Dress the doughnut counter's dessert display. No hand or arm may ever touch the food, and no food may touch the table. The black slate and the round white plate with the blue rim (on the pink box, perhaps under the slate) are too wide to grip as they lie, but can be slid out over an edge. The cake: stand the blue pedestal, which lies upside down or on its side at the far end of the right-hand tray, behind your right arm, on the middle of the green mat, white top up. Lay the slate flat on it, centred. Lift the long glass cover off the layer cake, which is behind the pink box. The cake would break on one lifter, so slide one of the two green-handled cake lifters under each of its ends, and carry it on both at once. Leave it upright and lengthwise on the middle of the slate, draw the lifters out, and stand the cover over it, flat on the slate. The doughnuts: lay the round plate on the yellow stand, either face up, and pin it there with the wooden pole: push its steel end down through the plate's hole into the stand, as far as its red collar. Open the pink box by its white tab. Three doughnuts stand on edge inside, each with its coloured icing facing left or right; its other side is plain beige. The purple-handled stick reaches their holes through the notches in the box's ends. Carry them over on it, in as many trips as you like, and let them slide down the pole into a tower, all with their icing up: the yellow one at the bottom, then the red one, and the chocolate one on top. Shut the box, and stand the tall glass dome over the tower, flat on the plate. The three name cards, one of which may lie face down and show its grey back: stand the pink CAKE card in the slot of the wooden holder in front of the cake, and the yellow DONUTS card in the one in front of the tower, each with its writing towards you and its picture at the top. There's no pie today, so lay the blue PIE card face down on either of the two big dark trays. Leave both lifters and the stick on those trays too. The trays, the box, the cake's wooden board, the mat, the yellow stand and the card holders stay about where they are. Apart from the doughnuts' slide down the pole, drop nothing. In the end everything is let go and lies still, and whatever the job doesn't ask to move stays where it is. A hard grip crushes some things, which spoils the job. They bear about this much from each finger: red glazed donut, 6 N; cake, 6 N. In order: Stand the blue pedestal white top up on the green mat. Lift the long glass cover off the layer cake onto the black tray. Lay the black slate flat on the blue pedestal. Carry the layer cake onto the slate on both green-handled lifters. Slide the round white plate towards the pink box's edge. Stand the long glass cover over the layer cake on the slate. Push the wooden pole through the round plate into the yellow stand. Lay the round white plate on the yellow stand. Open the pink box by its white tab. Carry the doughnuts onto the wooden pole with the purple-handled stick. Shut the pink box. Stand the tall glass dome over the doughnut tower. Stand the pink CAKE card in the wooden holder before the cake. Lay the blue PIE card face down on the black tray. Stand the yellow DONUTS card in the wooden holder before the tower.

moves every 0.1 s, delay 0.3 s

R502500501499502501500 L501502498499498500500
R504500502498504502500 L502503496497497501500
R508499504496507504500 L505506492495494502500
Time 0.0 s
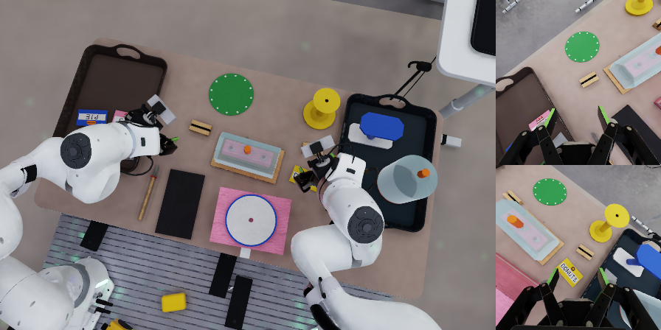C577 R547734305491585552589483542087e570627172 L441736329527587541569512429088e371624219

R511499505495509505500 L507508490493491502500
R514498507493512507500 L510512487491488503500
R515498507492514508500 L510513485489487504500
R515498508492514508500 L511512486489486504500
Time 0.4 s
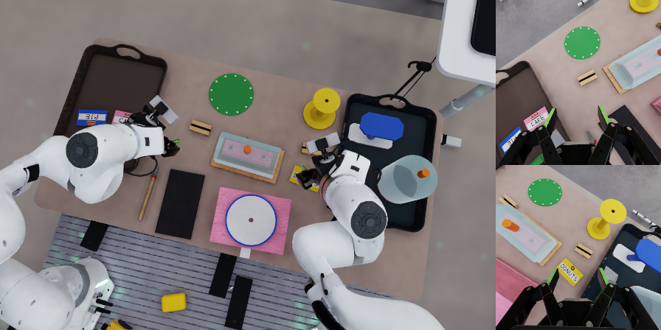C577 R548734305491586550592487537087e570627173 L442738327525589539573509432088e372624218

R515498508492514508500 L511512485489486503500
R515499507492514508500 L510513485489487503495
R515498508492514508500 L510513485488487503495
R515498508492514508500 L511512485488486503495
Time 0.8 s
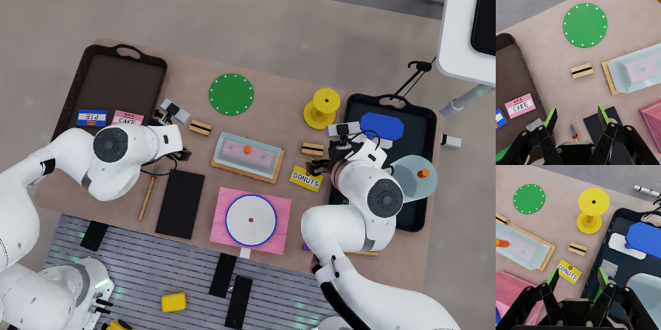C577 R556733308491591541599503516087e570627176 L446744319513596527586503449088e377625221

R515498508492514508500 L512512484489486503500
R515498507492514508500 L511511486491488503500
R515498507492514508500 L509509487491490503500
R515498508492514508500 L506506492494493502500
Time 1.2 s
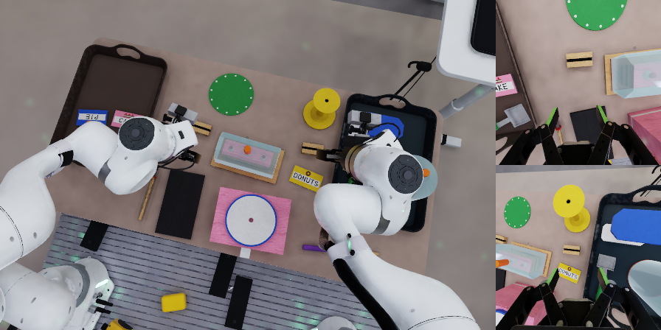C577 R562733311488594532599515493087e571627181 L450749312505599511595499468082e381625226

R515498508492514508500 L505503495496496501500
R515498508492514508500 L502501497
R515498508493514508500 L501500499
R515498508493514508500
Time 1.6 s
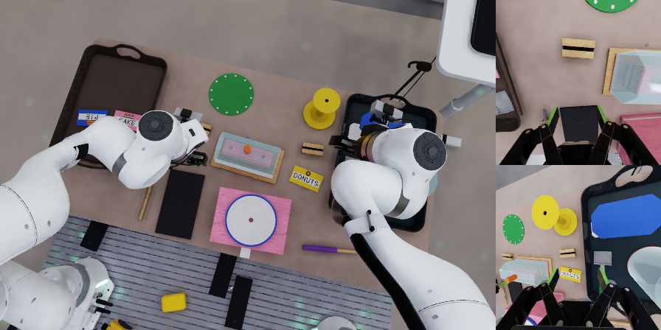C577 R569732314483595524592524470087e572628187 L454753308500600501598500480082e384627232

R514498507492514509500
R514497508492514509500
R516497508492514508500
R515498508492514508500
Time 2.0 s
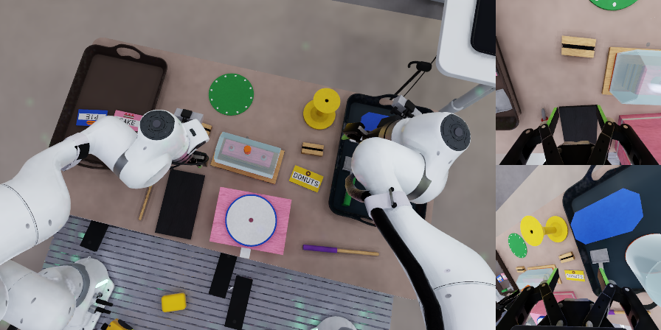C577 R575732317476595518580530447087e573629193 L454753307500600500598500481082e384627232

R514497508492514508500
R515497508492514508500
R515497508492514508500
R515497508493514509500
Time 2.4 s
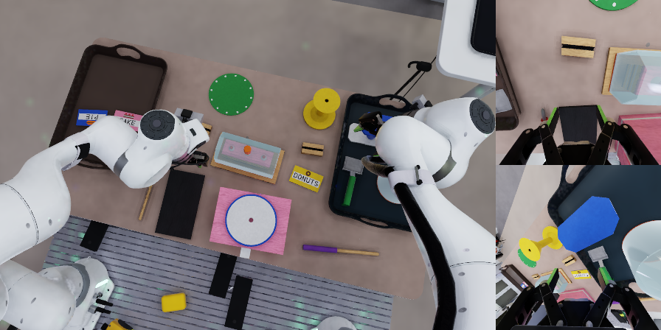C577 R582731320468594513562531428087e575631200 L454753307500600500598500481082e384627232

R515497508493514509500
R515498507492514508500
R515497508492514508500
R515497509492514508500
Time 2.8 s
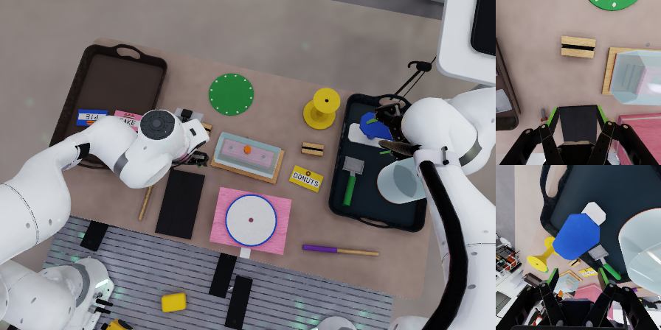C577 R587731322460591510544529415087e578634206 L454753307500600500598500481082e384627232

R516497508493514509500
R515497508493514509500
R514497508492514509500
R514497508493513507500
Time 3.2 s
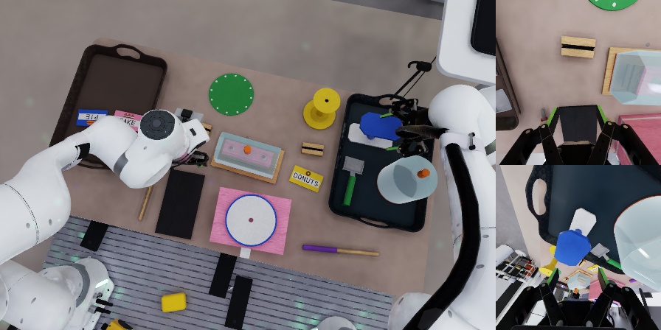C577 R595730325450586509517520404087e582637213 L454753308500600500598500481082e384627232

R512497508494510506500
R508498505495508505500
R504498503497505503500
R504499503499504502500
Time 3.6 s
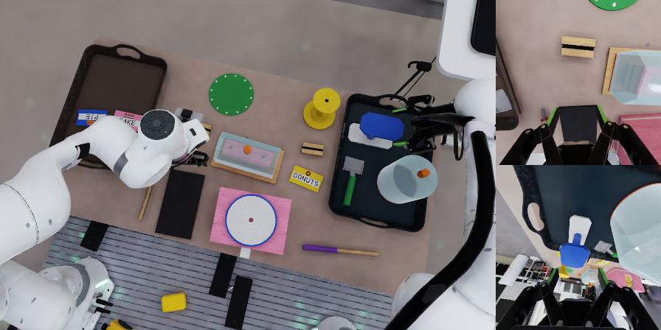C577 R601729328443581511496511401087e586641219 L454753308500600500598500481082e384627232

R505498503498505503500
R508498504497506504500
R506499503497505503500
R504498503498504502500
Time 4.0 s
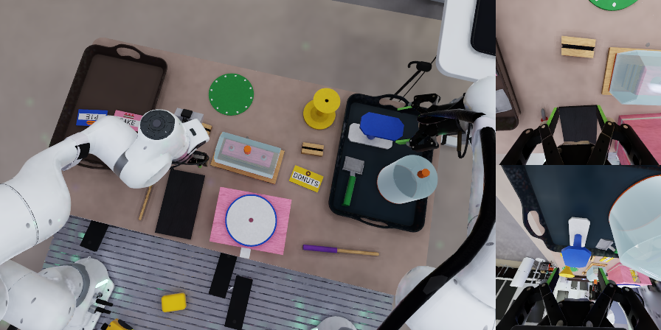C577 R603729330440579512487506401087e587643221 L454753308500600500598500481082e384627232

R503498502498504502500
R503498502499502502500
hold
hold
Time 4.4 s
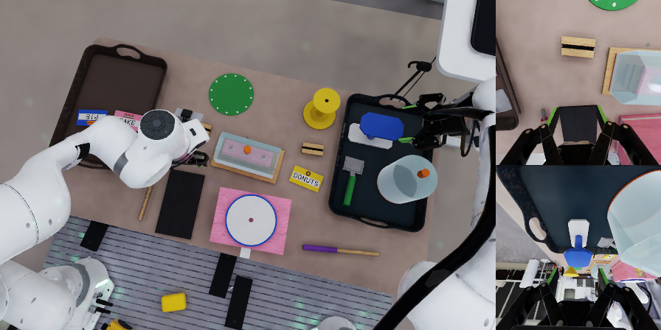C577 R605729331438577514480501402087e589644222 L454753307500600500598500481082e384627232

hold
hold
R497503501 L500504499
R495506501 L500508499
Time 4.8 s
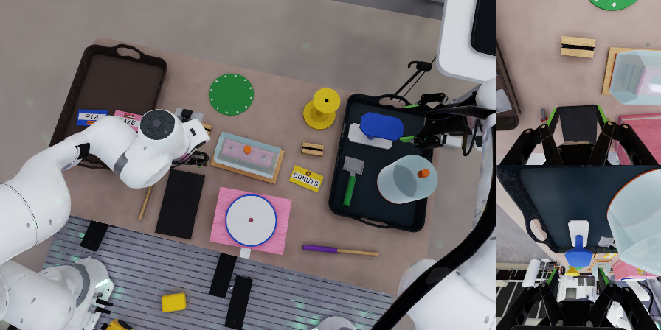C577 R606728331437577514479500402087e589645223 L454753307500600500598500481082e384627232

R489513502 L500516499
R486518504 L499520500
R484521504 L499521500
R484520505 L499518500
R488515503 L499512500
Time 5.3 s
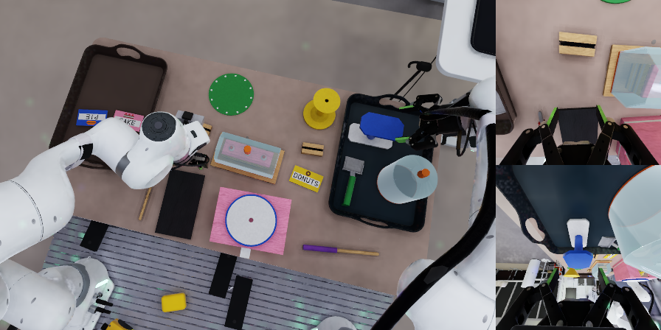C577 R603732331437577513479500402087e589645223 L454757307500600499598500481082e385627234

R491512503 L499507500
R495507502 L499502499
R497505501 L499501498
R499502501 L498500494501499500500
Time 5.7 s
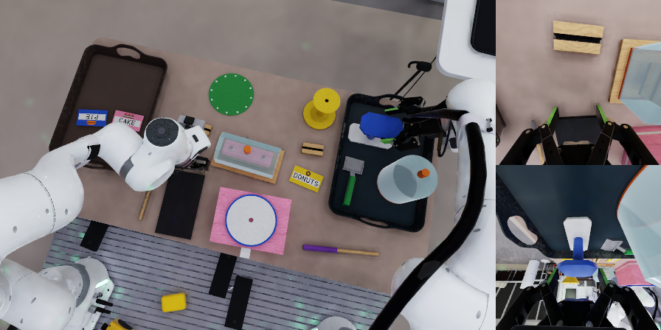C577 R597739333437577513479500402087e587645224 L454764306500600499598500481082e387629238

L497500491501498500500
R500500501500500500460 L495499487501497500500
R500500500500500500460 L495499485500496500500
R500500500500500500460 L494499484500496500500
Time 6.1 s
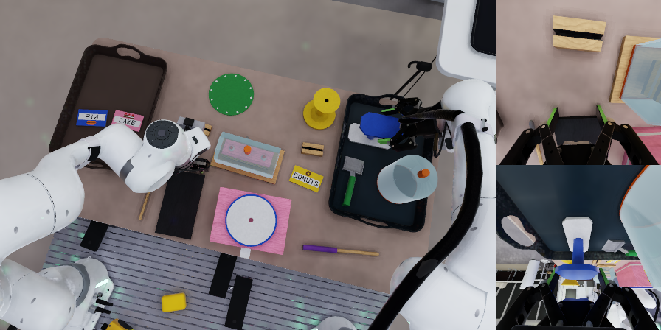C577 R595741333437577513479500402087e586646225 L453765305500600500598500482082e387628238

R500501500500500500460 L494499485501496500500
R500501500500500500460 L494500485501495500500
R500500500500500500460 L494500484501495500500
R500501500500500500460 L495500484500496500500
